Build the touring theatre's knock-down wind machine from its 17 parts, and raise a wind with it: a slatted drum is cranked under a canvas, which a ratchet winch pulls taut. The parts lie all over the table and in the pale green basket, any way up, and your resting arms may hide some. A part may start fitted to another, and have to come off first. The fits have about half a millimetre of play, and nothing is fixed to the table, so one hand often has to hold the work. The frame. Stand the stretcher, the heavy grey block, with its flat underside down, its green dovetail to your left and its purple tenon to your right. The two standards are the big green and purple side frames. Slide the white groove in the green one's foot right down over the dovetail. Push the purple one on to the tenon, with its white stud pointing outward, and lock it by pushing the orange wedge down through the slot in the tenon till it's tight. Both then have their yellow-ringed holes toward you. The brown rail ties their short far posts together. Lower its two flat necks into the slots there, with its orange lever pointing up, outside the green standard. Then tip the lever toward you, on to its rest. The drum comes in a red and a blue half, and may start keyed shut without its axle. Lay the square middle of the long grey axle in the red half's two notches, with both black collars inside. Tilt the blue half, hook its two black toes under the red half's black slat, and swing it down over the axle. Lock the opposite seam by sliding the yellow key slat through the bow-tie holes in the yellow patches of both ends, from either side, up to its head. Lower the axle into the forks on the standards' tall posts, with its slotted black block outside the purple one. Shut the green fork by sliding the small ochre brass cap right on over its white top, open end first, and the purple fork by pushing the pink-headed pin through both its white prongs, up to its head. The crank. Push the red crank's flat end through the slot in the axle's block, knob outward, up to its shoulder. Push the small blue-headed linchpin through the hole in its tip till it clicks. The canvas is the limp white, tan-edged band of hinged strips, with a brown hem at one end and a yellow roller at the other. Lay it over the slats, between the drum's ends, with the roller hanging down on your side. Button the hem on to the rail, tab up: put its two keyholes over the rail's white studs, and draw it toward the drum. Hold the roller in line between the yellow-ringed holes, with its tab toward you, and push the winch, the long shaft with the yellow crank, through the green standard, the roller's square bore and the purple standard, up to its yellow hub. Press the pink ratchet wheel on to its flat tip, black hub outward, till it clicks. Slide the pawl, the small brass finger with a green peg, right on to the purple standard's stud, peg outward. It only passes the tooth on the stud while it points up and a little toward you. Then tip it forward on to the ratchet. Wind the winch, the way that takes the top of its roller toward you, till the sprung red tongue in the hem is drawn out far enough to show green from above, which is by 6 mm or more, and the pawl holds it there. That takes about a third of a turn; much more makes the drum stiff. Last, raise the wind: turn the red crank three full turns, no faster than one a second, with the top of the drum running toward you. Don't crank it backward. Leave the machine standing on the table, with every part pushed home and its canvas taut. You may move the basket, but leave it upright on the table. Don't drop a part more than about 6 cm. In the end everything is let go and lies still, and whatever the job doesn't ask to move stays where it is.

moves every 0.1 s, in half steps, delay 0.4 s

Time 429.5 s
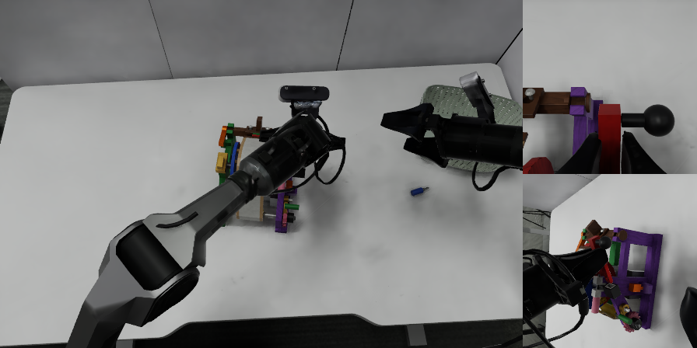C564 R555660343426550544557582503099 L517682354507586551599499488012

hold
L500500497500500503490
L499502496
L499502496
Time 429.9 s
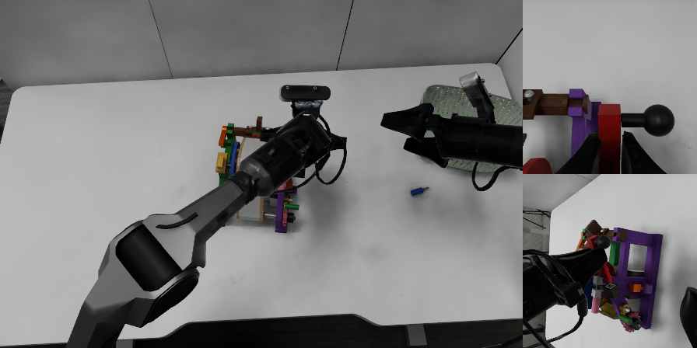C564 R555660343426550544557582503099 L517682354507585552599499488012

L497502497
L496502498
L496502498
L496502498
L497502500
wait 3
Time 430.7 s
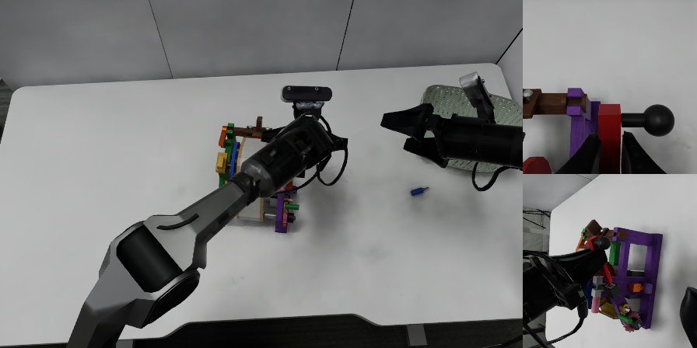C564 R555660343426550544557582503099 L518682354507585552599499488012

hold
L500504497500500503490
L498506494
L501508492
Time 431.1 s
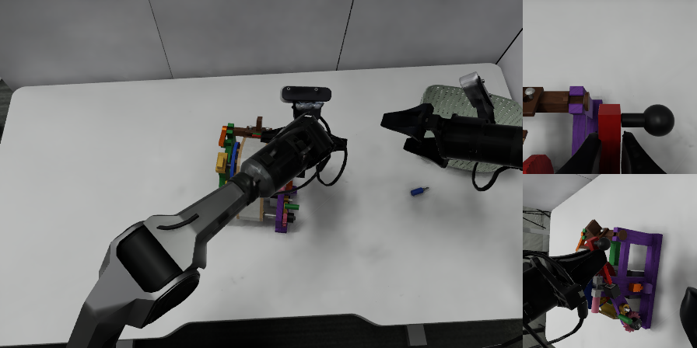C564 R555660343426550544557582503099 L517682353506585552599500488011

L499510490
L501508489
L502506490
L499506490
L499508490
L500510487
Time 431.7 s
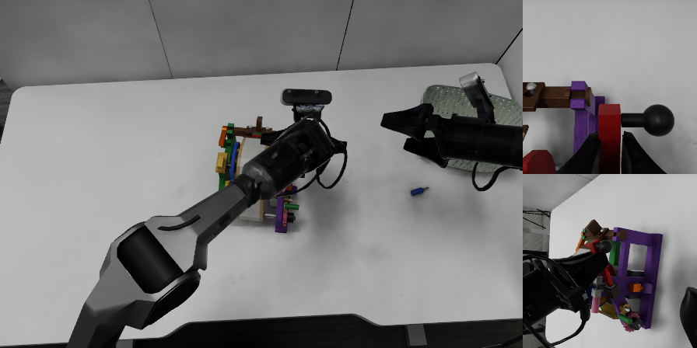C564 R555660343426550544557582503099 L517683352505586552599501488011

L498510486
L500508487
L500508487
L500510487
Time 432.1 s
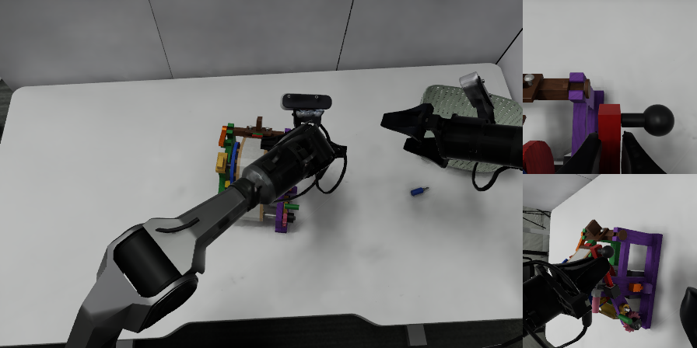C564 R555660343426550544557582503099 L517684351505586552599501488011

L500508487
L500508487
L498510486
L499506490
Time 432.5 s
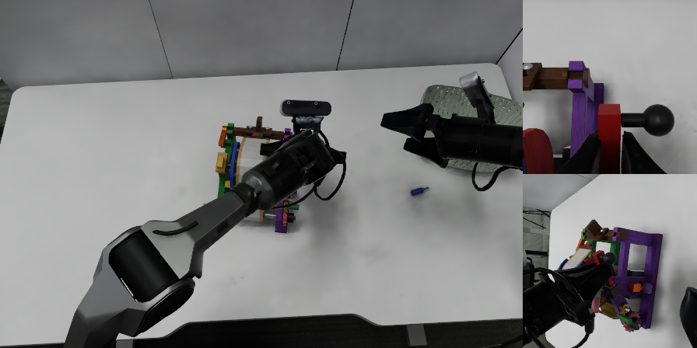C564 R555660343426550544557582503099 L517685348505586552599501488011

L501506492
L499506493
L499506493
L499504496
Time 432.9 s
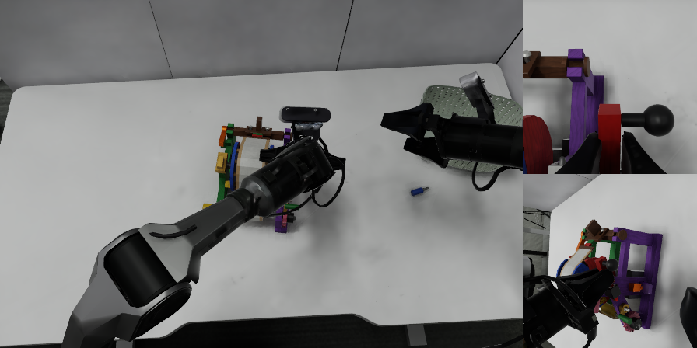C564 R555660343426550544557582503099 L516686346505585552599502488012

L499504496
L499504496
L499504496
L499504496
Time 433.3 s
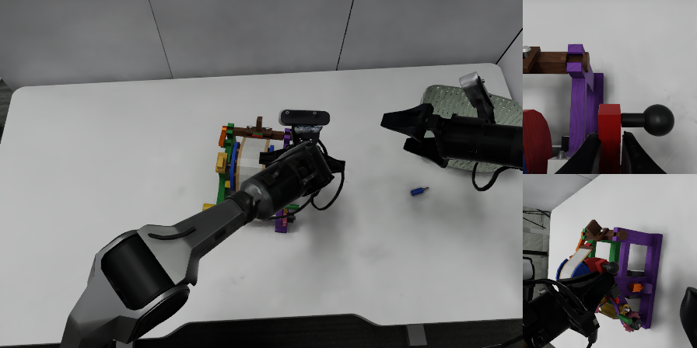C564 R555660343426550544557582503099 L516687346505585552599501488012

L500504497
L500504497
L500504497
L500504497
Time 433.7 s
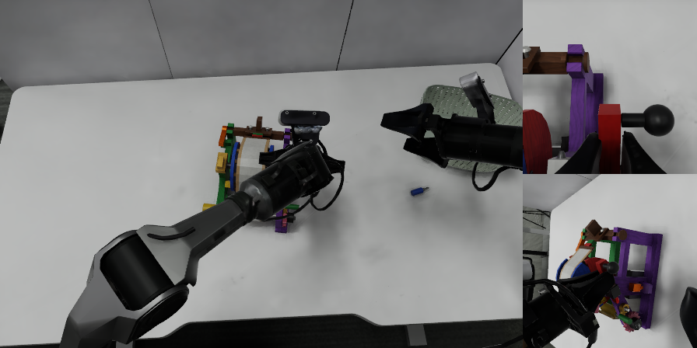C564 R555660343426550544557582503099 L516687346505585553599501488012

L500502497
L500502497
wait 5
R493532485475502495460 L500500500500500500514
R484566469448502489460 L500500500500500500513
R485588458432508482468 L500478487500500500509
R489592457429512476487 L497456479
R500586460433518468500 L491430468498496491500
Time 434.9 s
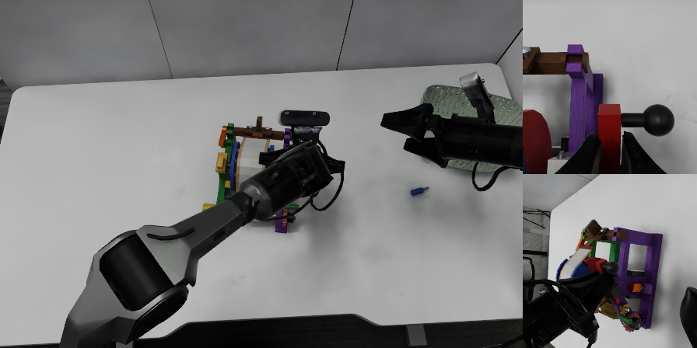C564 R555661343426552543558581502085 L516687345506585553599501488014

R510584465436522463500 L489412462497494484500
R522578470444528456500 L482408458492488470500
R529574475450532451500 L478412453486482459500
R538566483459538446500 L473426444478476450500
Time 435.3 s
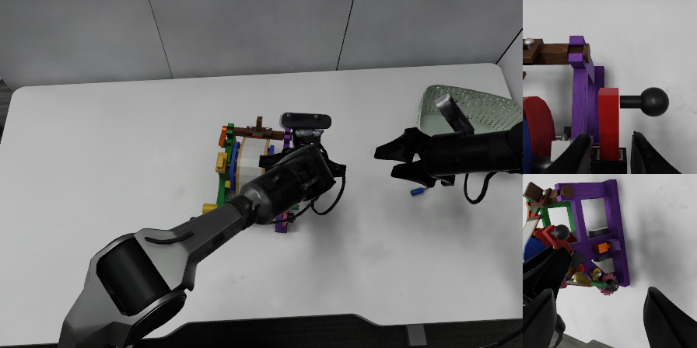C564 R552675335433571522565571472053 L516684342505586552599502488023

R542560490466540442500 L472436443474472446500
R547552502478544440500 L470442444472468443500
R549544511486544438500 L472444443472466440500
R549532524499546438500 L473474444469464442540
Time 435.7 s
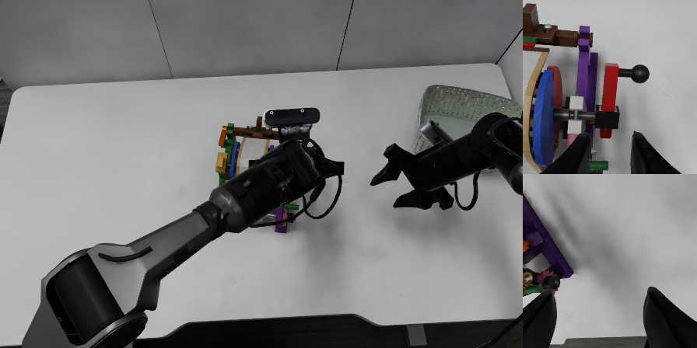C564 R556691326458591499573533440053 L513668331517587546598483496023

R548524535509544437500 L475502443467462446540
R543512547523544441500 L485510468477474464540
R538506557530542443500 L495500494490484479540
R527494569541540449500 L500490513501492489528
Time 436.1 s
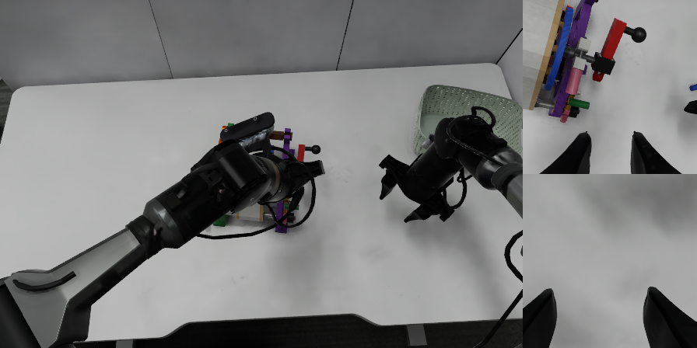C564 R565700325491599491563498423053 L508661318536586535588456518039

R518486577549536453500 L502486517503494492511
R507486557538524470500 L500488516503494495500
R500488537525512486500 L499488517503496495500
R495490522513504497500 L499490514503496495500
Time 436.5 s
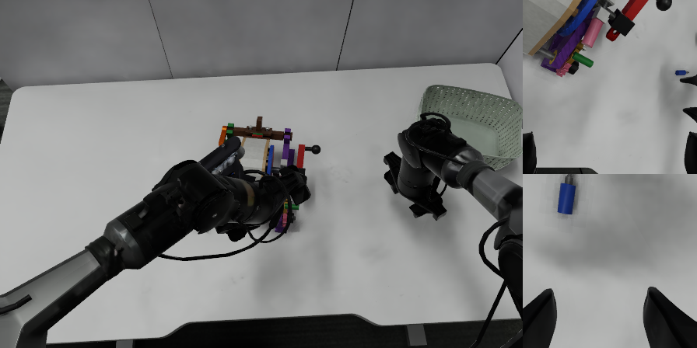C564 R571703330521598498545489411053 L506664312543585529580449532094

R492492515508500501500 L501492510
R492494512507500502500 L501494504
R492494512506500500500
R494494511
